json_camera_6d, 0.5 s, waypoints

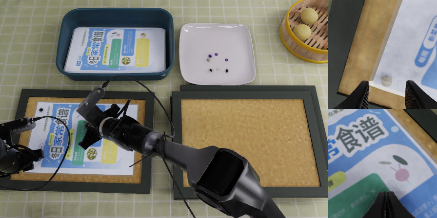R -212 41 906, -58 -6 82, 57 -74 35, 0. L -367 150 834, -4 33 94, 96 -26 13, 30. Camera 866, 0 -41 -91
{"right": {"position": [-0.212, 0.041, 0.906], "rotation": [-0.583, -0.670, -0.460, 0.574, -0.740, 0.351], "gripper": 0.000}, "left": {"position": [-0.367, 0.150, 0.834], "rotation": [-0.288, -0.907, 0.309, 0.957, -0.260, 0.128], "gripper": 0.030}}

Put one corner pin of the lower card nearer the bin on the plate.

{"right": {"position": [-0.211, 0.045, 0.909], "rotation": [-0.599, -0.671, -0.437, 0.571, -0.740, 0.354], "gripper": 0.000}, "left": {"position": [-0.365, 0.157, 0.842], "rotation": [-0.289, -0.906, 0.308, 0.957, -0.261, 0.128], "gripper": 0.031}}
